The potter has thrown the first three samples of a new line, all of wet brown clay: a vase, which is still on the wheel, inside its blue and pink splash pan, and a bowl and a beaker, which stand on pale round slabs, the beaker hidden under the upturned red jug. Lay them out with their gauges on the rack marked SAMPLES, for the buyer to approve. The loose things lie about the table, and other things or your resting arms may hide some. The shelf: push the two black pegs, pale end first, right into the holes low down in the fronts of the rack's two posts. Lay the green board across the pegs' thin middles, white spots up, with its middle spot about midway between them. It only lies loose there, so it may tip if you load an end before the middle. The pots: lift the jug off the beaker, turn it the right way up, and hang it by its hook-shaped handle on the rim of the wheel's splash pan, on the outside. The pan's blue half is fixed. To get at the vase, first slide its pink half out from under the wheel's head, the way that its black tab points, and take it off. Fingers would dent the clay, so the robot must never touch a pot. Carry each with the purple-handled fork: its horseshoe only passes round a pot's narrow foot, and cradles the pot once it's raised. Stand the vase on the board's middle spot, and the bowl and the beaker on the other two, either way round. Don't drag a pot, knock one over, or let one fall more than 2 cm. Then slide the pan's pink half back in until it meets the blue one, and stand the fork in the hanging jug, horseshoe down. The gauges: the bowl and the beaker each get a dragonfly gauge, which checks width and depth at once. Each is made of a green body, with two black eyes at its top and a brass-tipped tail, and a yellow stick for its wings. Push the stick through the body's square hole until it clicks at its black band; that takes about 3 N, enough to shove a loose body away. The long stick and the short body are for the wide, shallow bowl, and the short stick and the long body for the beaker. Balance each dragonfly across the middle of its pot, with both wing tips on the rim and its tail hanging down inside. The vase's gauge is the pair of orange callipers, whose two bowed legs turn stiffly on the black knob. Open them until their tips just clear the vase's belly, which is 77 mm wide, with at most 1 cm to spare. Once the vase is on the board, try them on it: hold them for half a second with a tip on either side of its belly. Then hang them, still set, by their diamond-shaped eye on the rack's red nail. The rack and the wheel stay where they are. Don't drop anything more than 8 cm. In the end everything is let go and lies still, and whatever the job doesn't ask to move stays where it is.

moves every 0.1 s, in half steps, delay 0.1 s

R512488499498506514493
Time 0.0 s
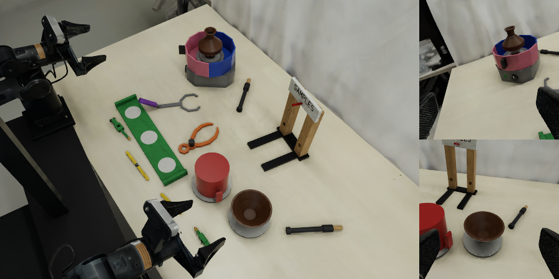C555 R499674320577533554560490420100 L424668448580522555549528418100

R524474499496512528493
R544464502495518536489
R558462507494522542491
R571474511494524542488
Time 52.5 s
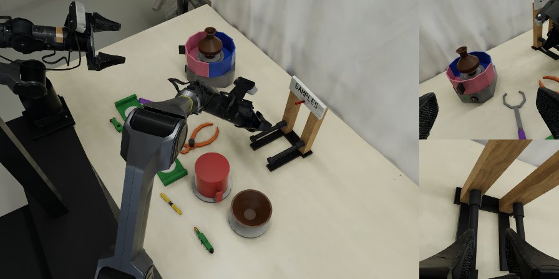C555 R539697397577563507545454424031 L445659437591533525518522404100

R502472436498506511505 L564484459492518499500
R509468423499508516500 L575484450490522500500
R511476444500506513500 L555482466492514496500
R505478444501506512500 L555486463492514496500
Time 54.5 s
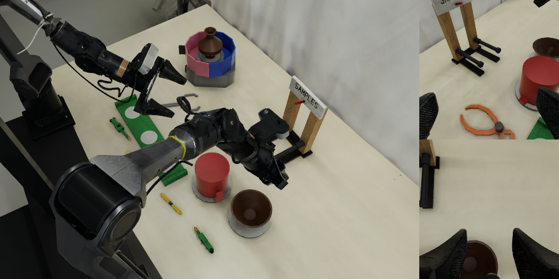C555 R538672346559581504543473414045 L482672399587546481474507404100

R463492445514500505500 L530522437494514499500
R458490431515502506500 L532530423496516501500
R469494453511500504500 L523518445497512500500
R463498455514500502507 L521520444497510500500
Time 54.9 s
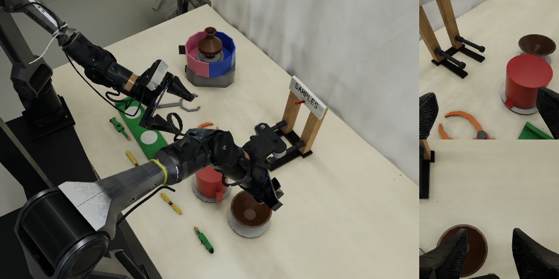C555 R533670336557582509541480411045 L486678390584548474467505406100

R455498451517500500507 L518528438496512501500
R448496439519502498500 L519536426496514501500
R463500461514500499500 L516522448494508499500
R461502465515500496505 L515522451494508499500
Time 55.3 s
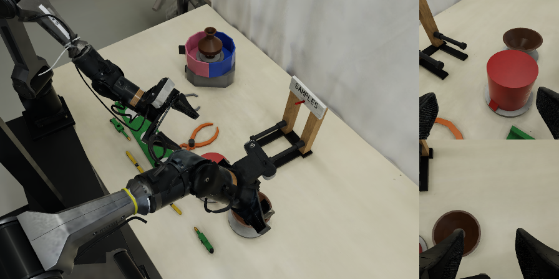C555 R526668327558580514540487409052 L488685381581550468461504408100

R458506464517500492505 L517522452494506499500
R455506461517502492500 L517524452496506501500
R460506467515502494500 L515522456496506501500
R470504480512500496500 L513512468494504499500
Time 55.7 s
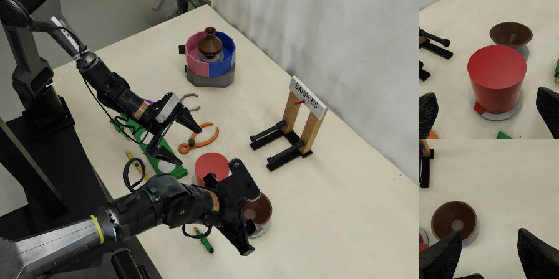C555 R520668319561577520538493408056 L489691374578551464457503410100

R475506487511500494500 L515506474
R480508490511500492500 L517502477
R482508489511502492500 L519500478
R484506492510502493500 L517500482
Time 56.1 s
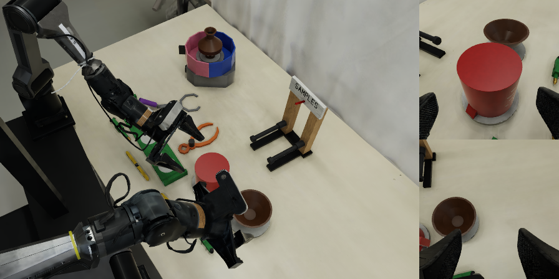C555 R516668316564574523537496407056 L490694371577551462456501410100

R485506494508502494500 L516500485
R485506494508500494500 L516498485
R487506492508500494500 L516498485
R489506496508500494500 L515496486
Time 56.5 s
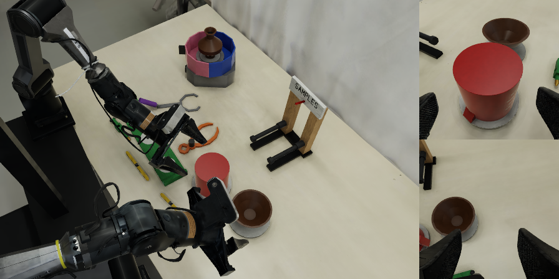C555 R513668314567570525536498407056 L492695370577551462456501410100

R493504500505500496500 L512494489
R498504504 L510492490
R500504503 L508490491
R500504503 L508490491
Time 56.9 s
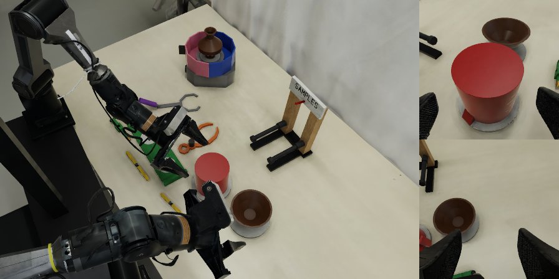C555 R512668313568568526536500407056 L493696369577551462456501410100

R500504503 L508492491
R499504506 L507490490
R499504506 L506490491
R500504503 L507490492
R500504503 L507490492
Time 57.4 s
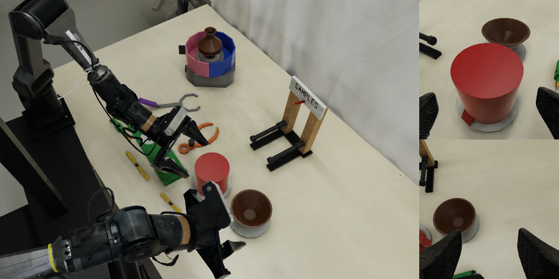C555 R512668313568568526535500406056 L493696369577551462456501410100

R500504503 L507490492
R498504504 L507490492
R498504504 L507490492
R500504503 L507490492
R500504503 L507492492
R498504504 L504496495
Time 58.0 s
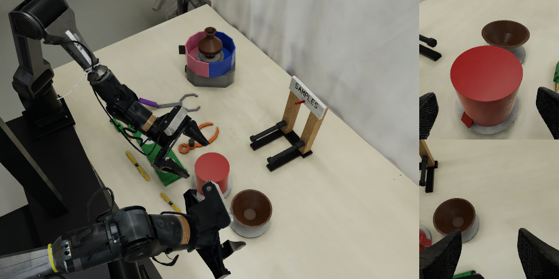C555 R512668313568568526536499407056 L493695369578550462456500410100

R500504503
R499504506
R499504506
R498504504 L518510491501502502500
R500504503 L532518486
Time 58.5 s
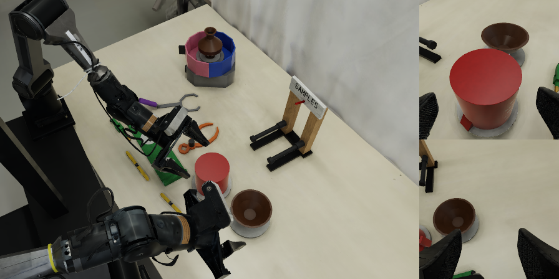C555 R512668313568568526535500407056 L494695368578549462456500410100

R500504503 L528520487
R499504506 L524520489
R499504506 L523520490
R500504503 L521516491
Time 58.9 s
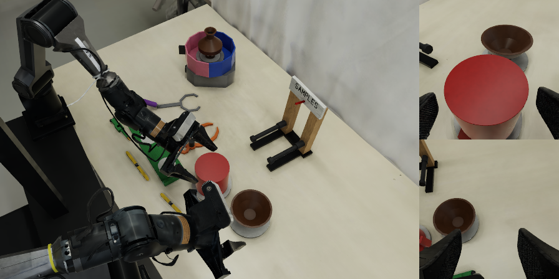C555 R512668313568568526535500407056 L499697366578549461456500410100

R500504503 L517514492
R498504504 L514514495501500502500
R500504503 L511512494
R500504503 L511512494
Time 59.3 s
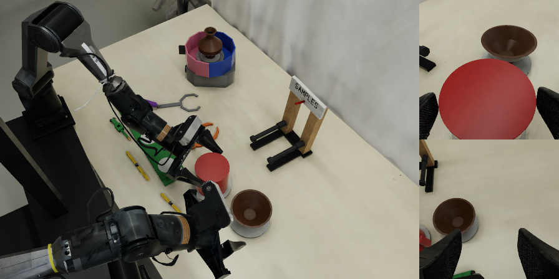C555 R512668313568568526536499407056 L502699364578549462456500410100

R500504503 L511510494
R501504504 L511510494
R498504504 L506508495
R498504504 L500506497
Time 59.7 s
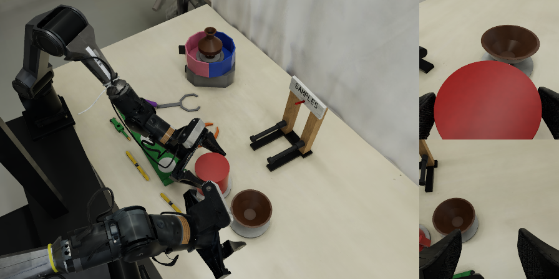C555 R512668313568568526536499407056 L504700363578549461456500410100

R499504506 L499504498
R500504503 L498504501
R500504503 L498504501
R499504506 L498504501
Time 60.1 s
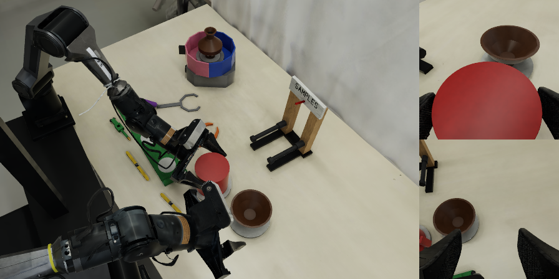C555 R512668313568568526536499407056 L505701363578549461456500410100

R498504504 L498504501501502502460
R498504504 L498504501501500502460
R500504503 L498504501501500502460
R500506503 L498504501501500502460
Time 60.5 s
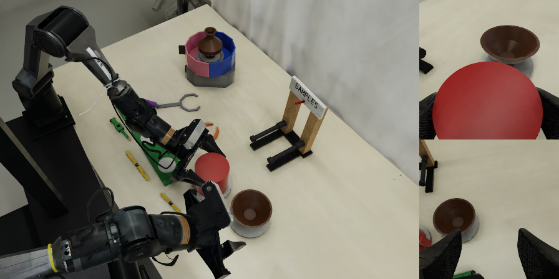C555 R512668313568568526536500407056 L505701363578549461456500410088

R500504503 L498504501501500502460
R501504504 L498504501
R500504503 L498504501
R498504504 L498504501
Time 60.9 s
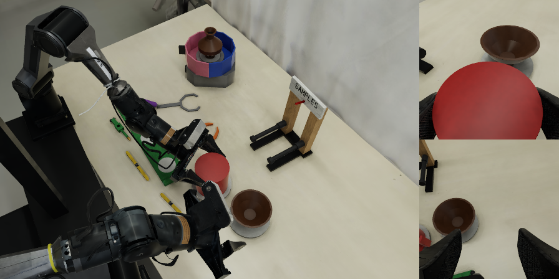C555 R512668313568568526536499407056 L505701363578549461456500410088

R500504503 L498504501
R501504504 L498504501
R499504506 L498504501
R498504504 L498504501
R498504504 L498504501
R500504503
R500504503
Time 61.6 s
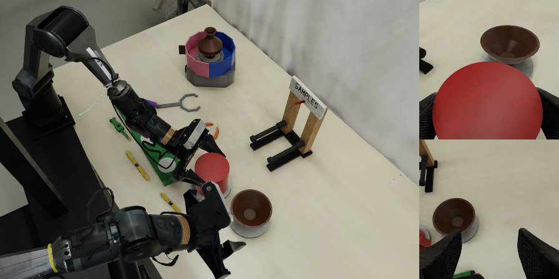C555 R512668313568568526536499407056 L505701363578549461456500410088

R499504506
R499506506
R499504506
R500504503
R500504503
R500506503 L498486501
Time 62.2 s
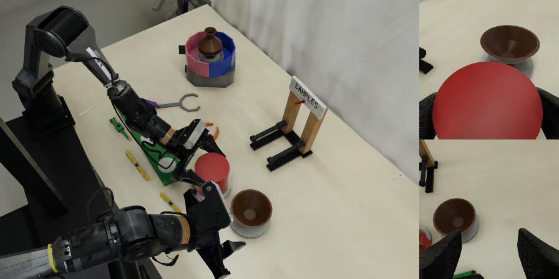C555 R512668313568568526535500406056 L505701363578549461456500410088

R500506503 L501468502
R500504503 L500454503500500500490
R500504503 L501438502
R500504503 L503414498497500492490
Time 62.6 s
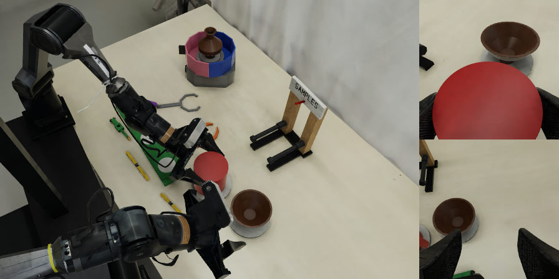C555 R512668313568568526536499407056 L504700364576553463456501410088

R500504503 L506394495496502488490
R500504503 L508382494496502488490
R500504503 L507378492494502489490
R499504506 L511378504488496491490
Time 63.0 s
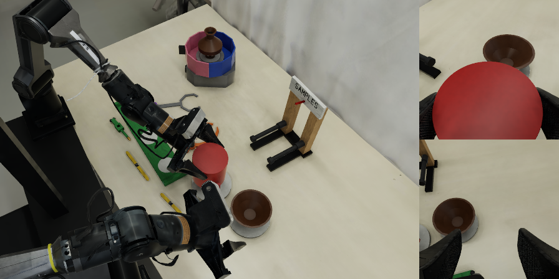C555 R512668313568568526536499407056 L503689364576553463456502410088

R499504506 L515380516484490492490
R500504503 L513406518485490494490
R500504503 L516420531478482497490
R499504506 L518428544470474500490
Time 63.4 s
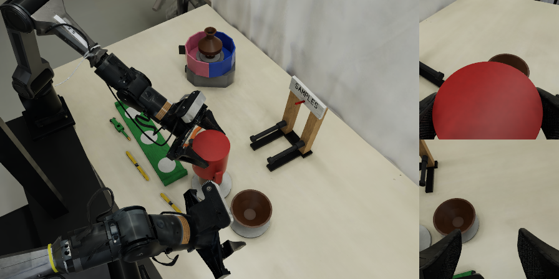C555 R512668313568568526536500407056 L504678365577552464459497409088

R500504503 L518436554462468503490
R500504503 L516444558459464506490
R499504506 L513446558458464504490
R499504506 L511448557458464504490
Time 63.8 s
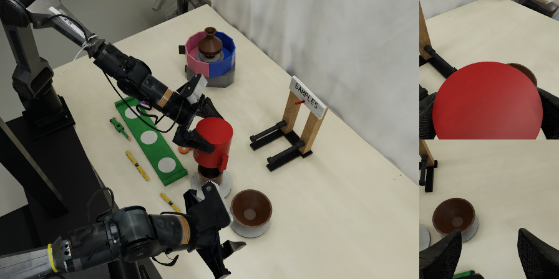C555 R512668313568568526536499407056 L506673373579552469475481405088

R498504504 L509450558458464504490
R500504503 L509452558457466503490
R500506503 L506452558458466501490
R500504503 L503454558458466501490
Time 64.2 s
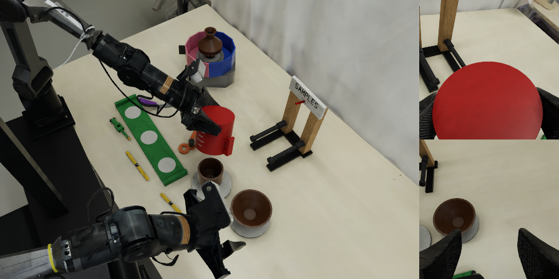C555 R512668313568568526535500407056 L507670381582552474496460408088

R500504503 L502452556460466500490
R500504503 L503452558457466500490
R499504506 L501454557457466500490
R498506504 L499454558457466500490
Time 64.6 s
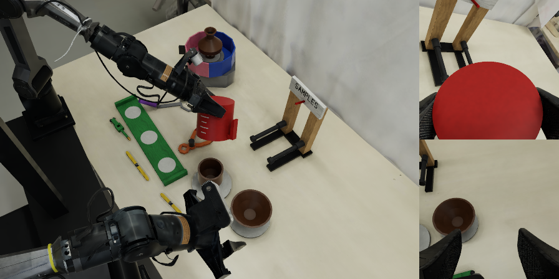C555 R512668313568568526536499407056 L507667390584551479515443419088

R500504503 L498454557459466499490
R500506503 L497456555459466499490
R499504506 L497456555458466497490
R500504503 L494456555458466497490
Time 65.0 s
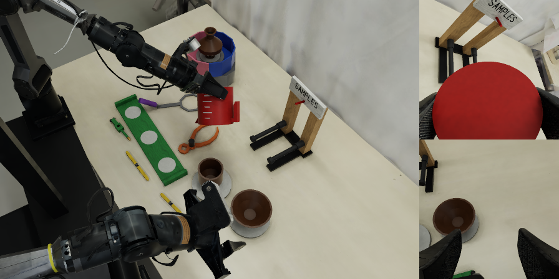C555 R512668313568568526536499407056 L507664398585551484531429437088

R499504506 L494456555456466495490
R499504506 L493456553456466495490
R498504504 L493458553456466495490
R500504503 L490458553456466495490
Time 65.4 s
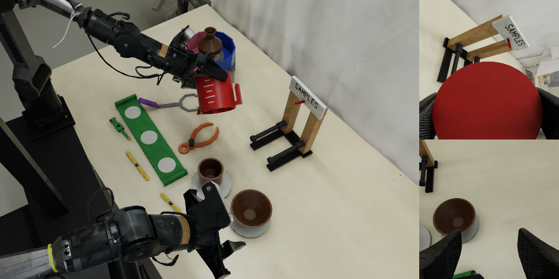C555 R512668313568568526535500406056 L506662405586550489542418461088

R507490530512498503507 L490458550461468495490
R515476556524498509507 L489460548462470493490
R519472561526498511500 L492464539470476493490
R519466568530498513506 L492466536472478493490
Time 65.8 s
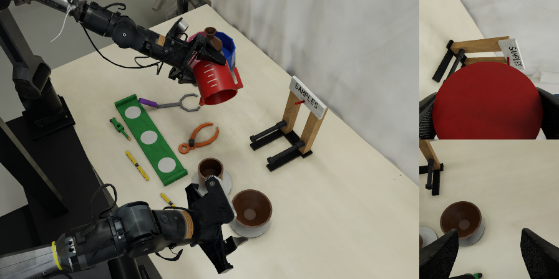C555 R514666317566569530536505407062 L504659412587549492548413486088

R518464574529498515505 L491466534474480492490
R517460582532498519500 L489464536472478493490
R514462585531498521505 L489464538471478492490
R510466586530496523505 L489464538471478492490
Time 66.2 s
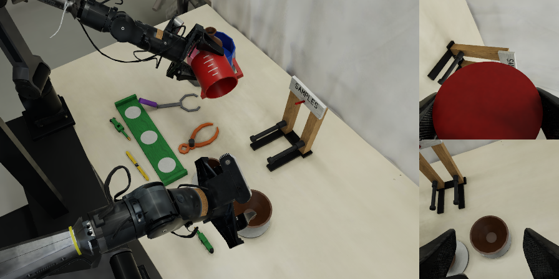C555 R517659328561568541536522410068 L503657416587549494549413503088

R505468586528496524500 L488466537471478492490
R502480562520498517500 L491470527481482492490
R500482563520498520505 L491470527481482492490
R499482571521496521505 L490468530478482491490
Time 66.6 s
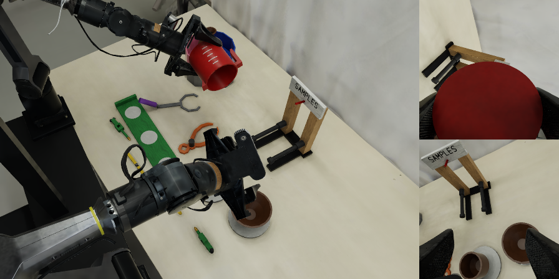C555 R519653340554567551535537414073 L502656419588548496548414519088

R500474586524494525500 L489464536474478489490
R497482565519496518500 L490466530480482490490
R494484568519496521505 L489468528481482492490
R491484574520496523505 L487468530478482491490
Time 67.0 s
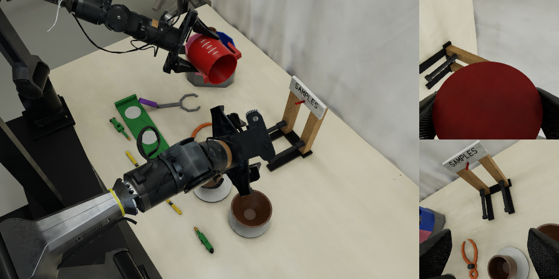C555 R520649351546566559532550419077 L501655422588547498545417533088

R491478587522494526500 L487468532474480492490
R491486567516496521500 L489470528480484493490
R489486568517494522505 L489472526481484492490
R485486576517494525505 L489470526478482491490
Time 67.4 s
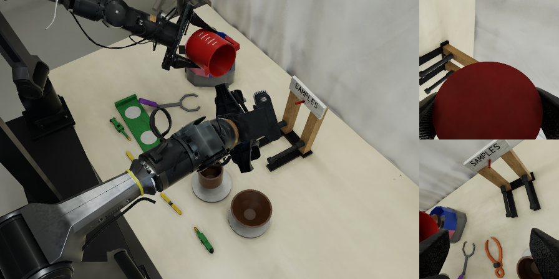C555 R520645362538564566528560425082 L500653426589547500541421546088

R482482589519492528500 L488468527474480489490
R482488569514494522500 L489470526480482490490
R479488569515494524505 L490472523480484490490
R477486575515494526505 L489472526478484491490
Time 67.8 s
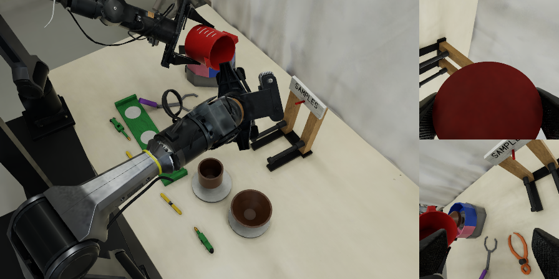C555 R519642374529562573523569432086 L499652428589545501536427558088

R474484588517492530500 L489470526476482491490
R476490568513494523500 L490472523481484492490
R471492567513492523505 L492474516488488491490
R468490574512492526505 L492478513495492494490
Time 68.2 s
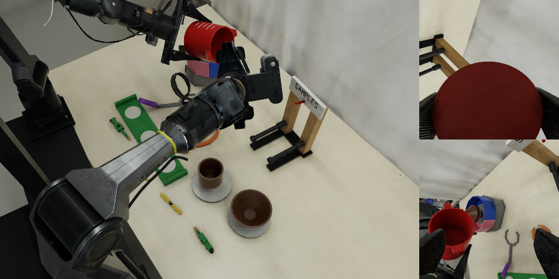C555 R516639385519559579517577438091 L498651430589545503531433568088

R462486586515490529500 L494478512498494494490
R468492567511492524500 L494478512500494493490
R467494563511492524505 L494476512500496493490
R466494561510492523505 L495476514501496494490
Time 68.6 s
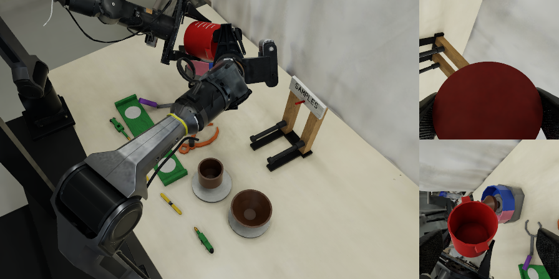C555 R513636397510555583510582444095 L498651430589545503530435570088

R463492561510492523500 L495476514502496493490
R465494554507492520500 L496476511502496493490
R470496543506492518500 L496476511502496493490
R478500527504494512500 L496476511502496493490
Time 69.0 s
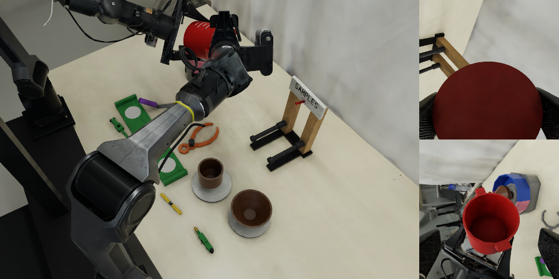C555 R509634405502551586504586449098 L498651430589545502530436570088

R481506524502496509500 L496476511502496493490
R484508525500496507500 L496476511502496493490
R483508528502496506500 L497476512502496493490
R485508524502498506500 L497474512502496493490
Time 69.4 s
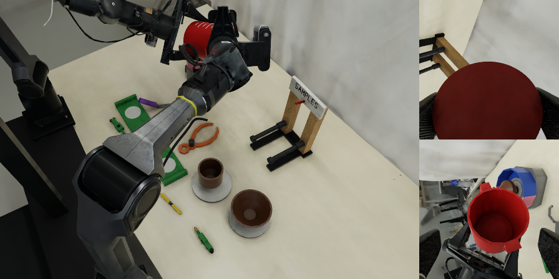C555 R508635409499551586502586449098 L498651430589545503531435570088

R485508524502498506500 L496474511502496493490
R488506524 L496476511502496493490
R491504524 L496474511502496493490
R493502518 L496474511502496493490
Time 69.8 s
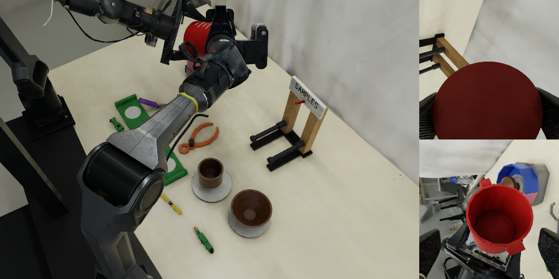C555 R506636411497551586502586449098 L498651430589545503531435570088

R494502512 L496474511501496492490
R494500509 L496474511501496492490
R494500509 L496474511502496493490
R494502509 L496474511502496493490
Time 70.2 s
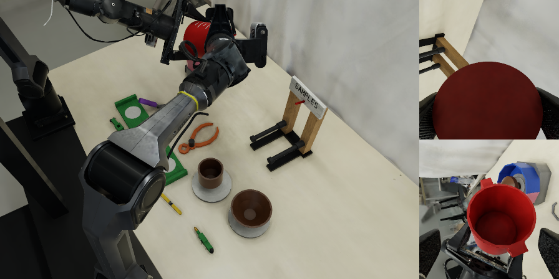C555 R506636412496550586501586450098 L498651430589545503530436570088

R496502508 L496474511502496493490
R496502508 L497474510502496493490
R496502508 L497476510502496493490
R496502508 L496474511502496493490
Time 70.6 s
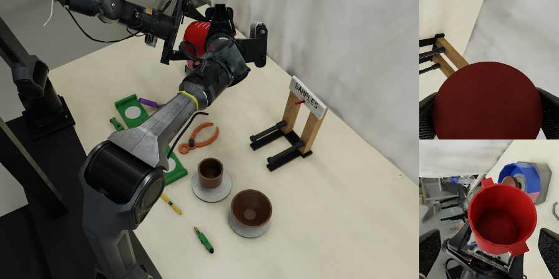C555 R506636412496550586501586450098 L498652430589545503530436570088

R496502508 L496474511502496493490
R496502508 L496474511502496493490
R495502506 L497474510502496493490
R496502505 L497474510501498492490
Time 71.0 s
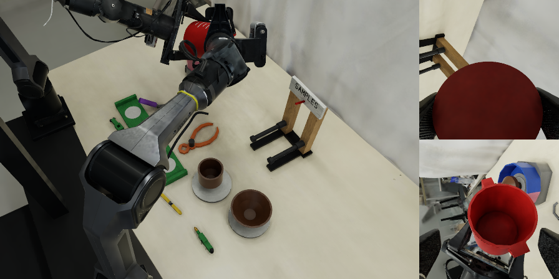C555 R506636413496550586501586450098 L497652430589545503530436570088

L497474510501498492490
L497474510501498492490
L497474510501498492490
L497478510502498493490
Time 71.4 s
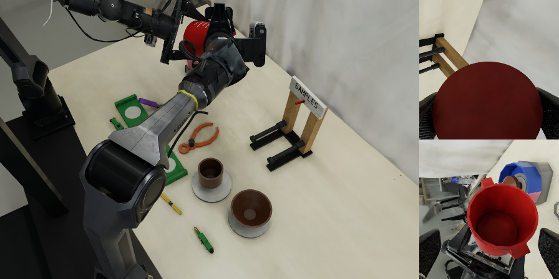C555 R506636413497550587501587450098 L497651430589545503530436570088

L497480510502498493490
L499480508502498493490
L499480508501496494490
L499482508501496494490
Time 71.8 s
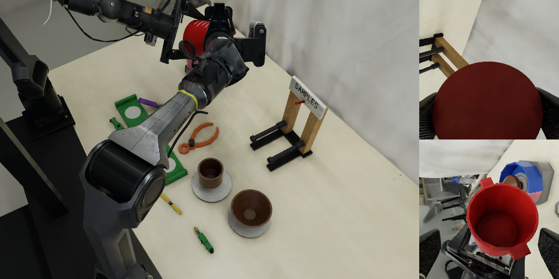C555 R505636414496550587500587450098 L497651430589545503530435570088

L499482508501496494490
R500522513500500503500 L497482510501496494490
R500538523499500506500 L497482510501496494490
R498540524 L499482508501496494490
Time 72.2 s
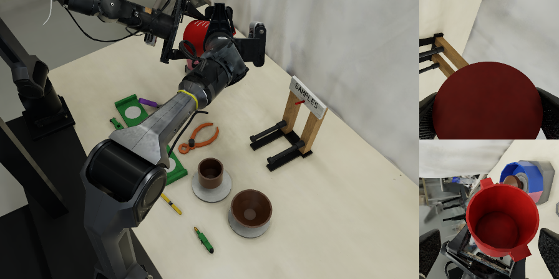C555 R505637415496549587499587451098 L497651430589545503530435570088

R499536526 L499482508501496494490
R501526524500502500500 L499482508501496494490
R503520523 L497482510502498493490
R503512520501502502500 L497482510502498493490
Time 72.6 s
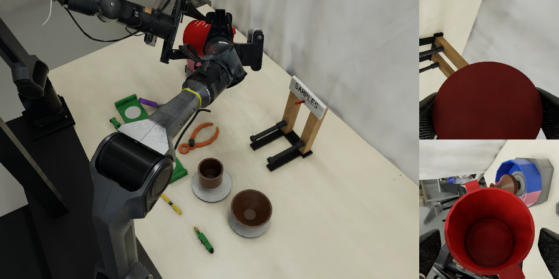C555 R505643419495550586497586450098 L497651430589545503530436570088

R502508516 L499482508502498493490
R502502513 L499482508501498494490
R502500513 L499482508501496494490
R501502514 L499482508501496494490
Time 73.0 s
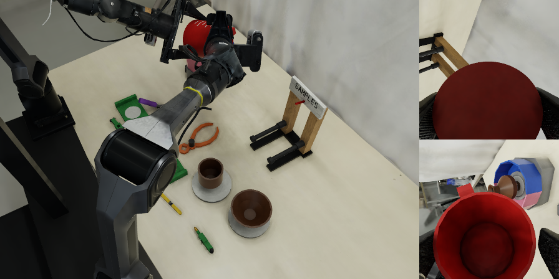C555 R505646422496550586495586450098 L497651430590544503530435570088

R500502517 L497482510501496494490
R500500513 L497482510501496494490
R500496507 L499482508501496494490
R501494502 L499482508501496494490
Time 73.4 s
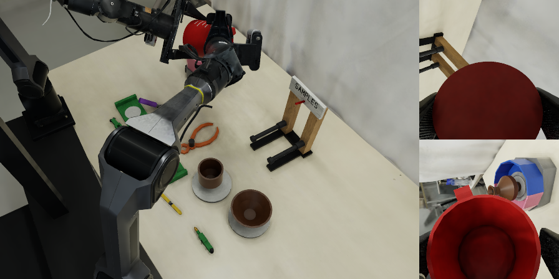C555 R505647424496550586495586450098 L497651430590544503530435570088

R501494502 L499482508501496494490
R501494502 L498482511501496494490
R500494500 L498482511501496494490
R500494500 L499482508502498493490
R500494500502500499460 L499482508502498493490
